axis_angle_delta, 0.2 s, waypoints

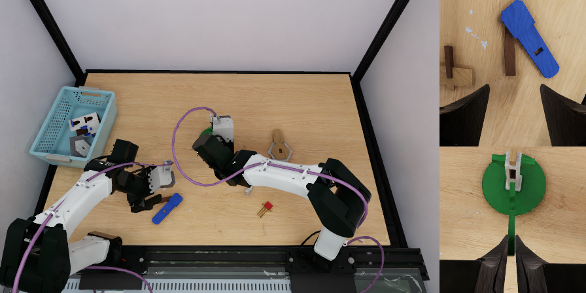R 311 -5 114, 79 9 -60, 9 -100 -2, 8. L 181 210 63, 10 -49 -87, -97 -23 1, 63. Camera -152 0 963, 50 -1 -87, 0 -100 1

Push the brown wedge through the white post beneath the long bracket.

right gripper: 0.0
left gripper: 6.0
